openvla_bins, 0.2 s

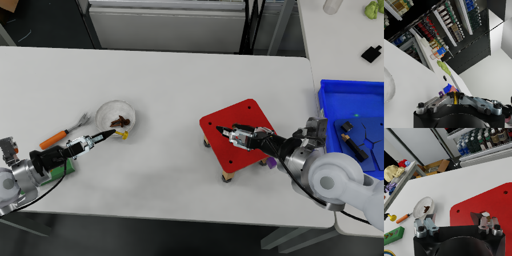R 92 -2 790, -64 -30 71, 75 -7 65, 69. L -200 9 786, 87 -41 28, 32 4 -95, 5. Camera 896, 0 -45 -89

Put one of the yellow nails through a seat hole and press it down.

110 129 123 126 104 142 172 140 125 123 121 140 115 0
